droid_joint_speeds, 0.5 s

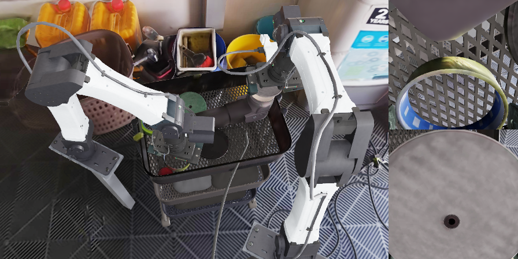R joints 30 115 108 -77 -6 -5, 342 -94 162, 4 13 -99, 58 -81 -9, 96. L joints -66 97 52 -46 1 -78, 107 65 24, -1 0 -100, 20 -98 0, 94. Camera -160 -132 885, 38 20 -90, 46 -89 0

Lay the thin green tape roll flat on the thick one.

[0.00, 0.00, 0.00, 0.00, 0.00, 0.00, 0.07, -0.01, 0.00, 0.01, -0.01, 0.00, -0.01, 0.10]
